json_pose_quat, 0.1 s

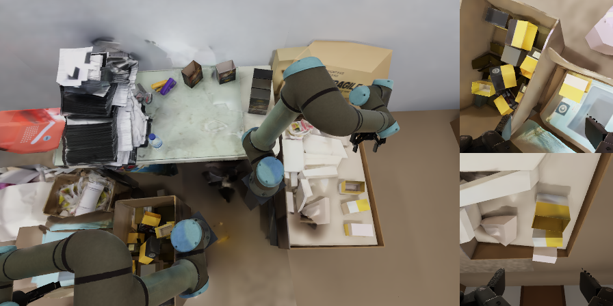R -181 -644 148, -57 44 -69, -60 -80 -1, 88. L 153 738 166, 1 -22 -98, 18 96 -21, 87. Camera -110 84 1186, 27 -20 -94, -60 -80 0
{"right": {"position": [-0.181, -0.644, 0.148], "rotation": [0.127, -0.873, 0.291, 0.370], "gripper": 0.088}, "left": {"position": [0.153, 0.738, 0.166], "rotation": [0.017, 0.090, 0.990, -0.107], "gripper": 0.087}}

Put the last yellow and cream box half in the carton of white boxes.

{"done": true}
